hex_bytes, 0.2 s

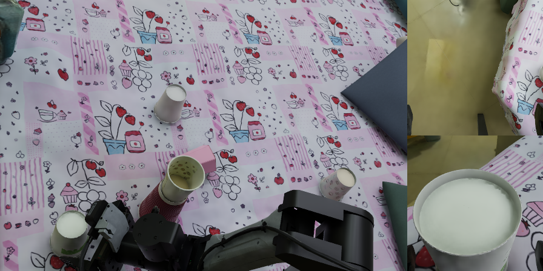R 33 784 275, -83 48 28, 33 1 95, 97. L -169 525 122, -25 89 39, 83 0 56, 98. Camera 846, 27 79 55, 94 -33 0

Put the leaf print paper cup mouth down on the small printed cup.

7FC8048427FD7FD801017800800800800800800000
